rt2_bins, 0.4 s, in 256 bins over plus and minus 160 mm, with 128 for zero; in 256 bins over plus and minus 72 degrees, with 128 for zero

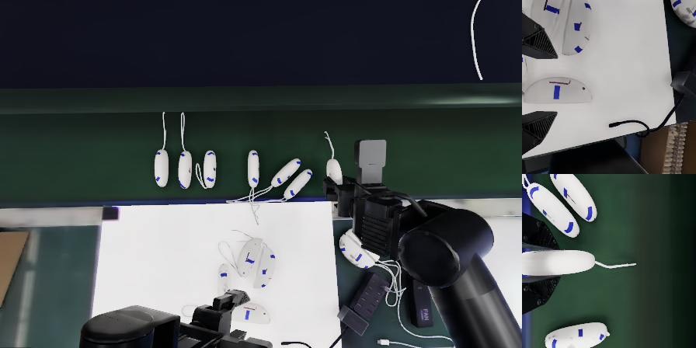R 283 -182 69, 42 1 -91, 1 -100 0, 29. L -11 49 77, -4 -37 -93, -99 13 0, 62. Camera 165 19 752, 20 -3 -98, -2 -100 2

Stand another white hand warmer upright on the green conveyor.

0 128 128 128 128 128 128 207 128 128 128 128 128 128 99
